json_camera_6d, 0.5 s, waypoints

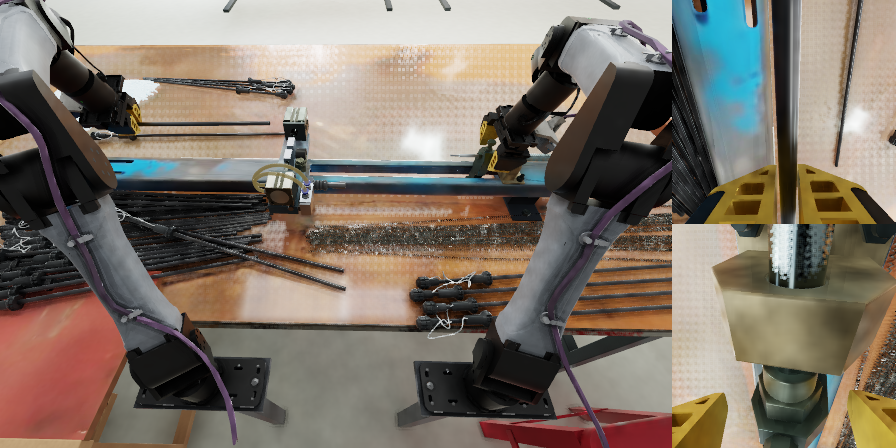R 334 -152 637, -17 45 88, 2 89 -46, 63. L -423 -206 616, 4 22 97, 1 -97 22, 7. Camera 551, -1 -61 -80
{"right": {"position": [0.334, -0.152, 0.637], "rotation": [0.986, 0.059, 0.159, 0.020, 0.889, -0.457], "gripper": 0.063}, "left": {"position": [-0.423, -0.206, 0.616], "rotation": [-0.999, -0.003, 0.045, 0.013, -0.974, 0.224], "gripper": 0.007}}

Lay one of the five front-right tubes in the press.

{"right": {"position": [0.334, -0.152, 0.637], "rotation": [0.986, 0.059, 0.159, 0.020, 0.889, -0.457], "gripper": 0.064}, "left": {"position": [-0.422, -0.197, 0.626], "rotation": [-0.999, -0.012, 0.033, 0.020, -0.963, 0.267], "gripper": 0.000}}
